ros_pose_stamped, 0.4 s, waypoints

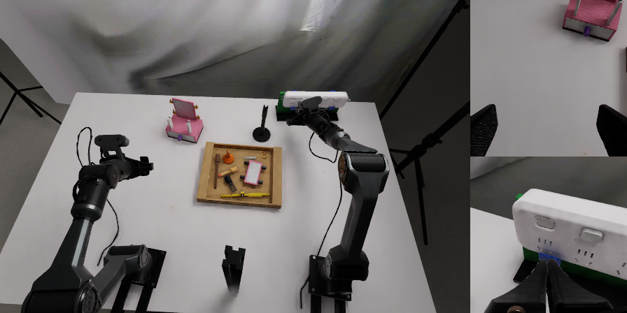R 585 -223 120, 83 34 -45, 38 -92 1, 0. L 256 325 227, 62 6 -78, 10 -100 0, 84. Camera -119 -6 930, 51 2 -86, 5 -100 0
right_pose: {position: {x: 0.5851, y: -0.2225, z: 0.1198}, orientation: {x: -0.834, y: -0.167, z: -0.516, w: 0.099}}
right_gripper: {position: 0.0000}
left_pose: {position: {x: 0.2561, y: 0.3253, z: 0.2266}, orientation: {x: -0.943, y: -0.044, z: -0.328, w: 0.017}}
left_gripper: {position: 0.0837}

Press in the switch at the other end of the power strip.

right_pose: {position: {x: 0.5917, y: -0.3178, z: 0.1298}, orientation: {x: -0.822, y: -0.186, z: -0.525, w: 0.115}}
left_pose: {position: {x: 0.2558, y: 0.3252, z: 0.2265}, orientation: {x: -0.943, y: -0.044, z: -0.328, w: 0.017}}
